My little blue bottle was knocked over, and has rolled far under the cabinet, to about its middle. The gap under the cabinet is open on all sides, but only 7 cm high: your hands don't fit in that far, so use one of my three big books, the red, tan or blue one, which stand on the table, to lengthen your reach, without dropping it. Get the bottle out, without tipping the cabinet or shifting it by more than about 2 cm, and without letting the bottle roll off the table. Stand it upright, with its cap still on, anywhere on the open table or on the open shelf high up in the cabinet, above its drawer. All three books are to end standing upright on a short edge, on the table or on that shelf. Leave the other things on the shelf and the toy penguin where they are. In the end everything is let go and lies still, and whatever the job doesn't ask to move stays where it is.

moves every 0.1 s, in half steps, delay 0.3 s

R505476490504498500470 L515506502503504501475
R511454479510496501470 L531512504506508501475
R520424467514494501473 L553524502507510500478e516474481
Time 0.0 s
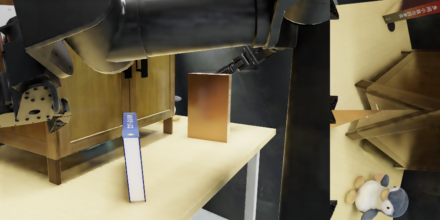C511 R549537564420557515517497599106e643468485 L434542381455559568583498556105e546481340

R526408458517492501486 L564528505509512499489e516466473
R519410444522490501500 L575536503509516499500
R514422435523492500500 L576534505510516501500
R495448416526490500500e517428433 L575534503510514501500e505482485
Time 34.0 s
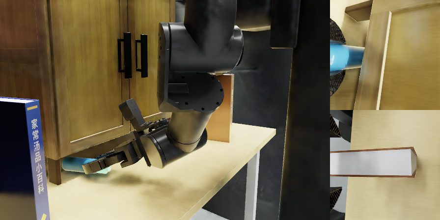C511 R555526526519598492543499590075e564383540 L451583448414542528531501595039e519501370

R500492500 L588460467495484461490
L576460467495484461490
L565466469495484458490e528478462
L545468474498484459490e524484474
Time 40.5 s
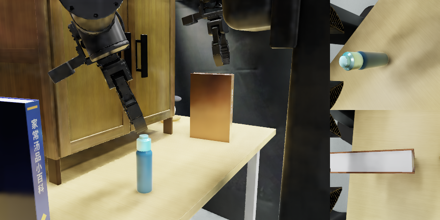C511 R555520526516598493543499590075e569377536 L488548420536593511474499596072e489473332

done
